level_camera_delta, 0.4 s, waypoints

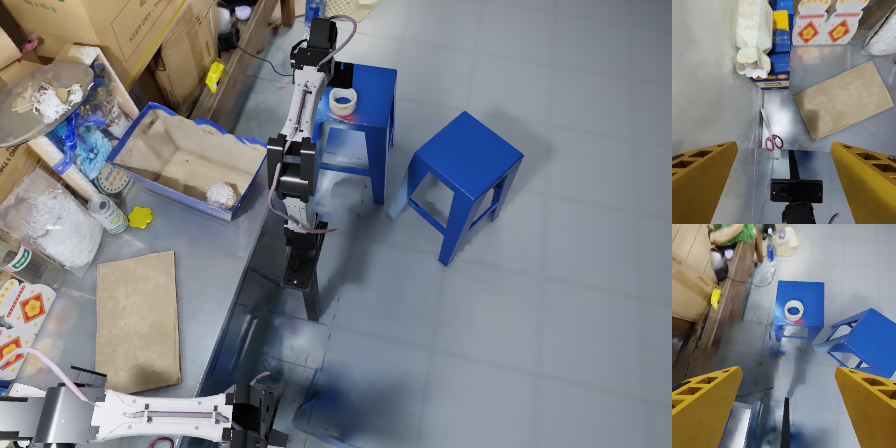R -31 918 887, 5 78 62, 100 0 -9, 94. L -465 877 64, -45 89 10, 22 0 98, 94. Camera 1183, 0 90 44, 100 0 0

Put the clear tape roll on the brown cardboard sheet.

R663516479505551498500
